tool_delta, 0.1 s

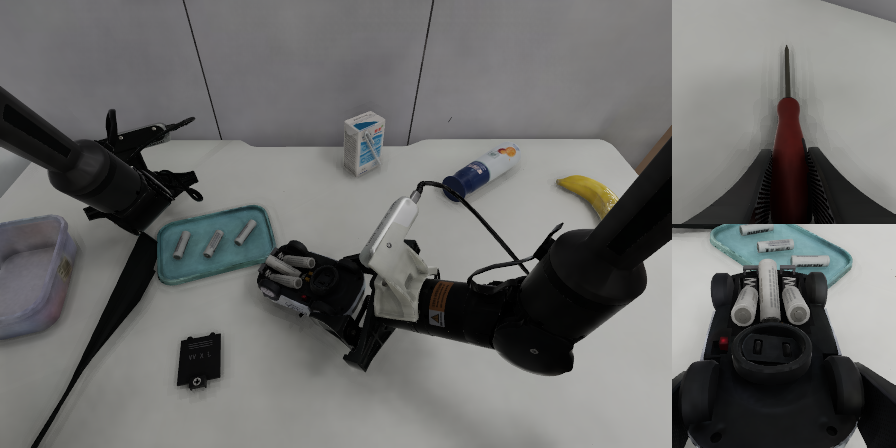R 5 398 241, -75 49 44, 46 -8 88, 80. L -328 439 463, -42 59 69, 85 -1 52, 19. Camera 465, 0 75 66, 100 -1 0

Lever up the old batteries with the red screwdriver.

R500500500500500500459 L492501500499497502481
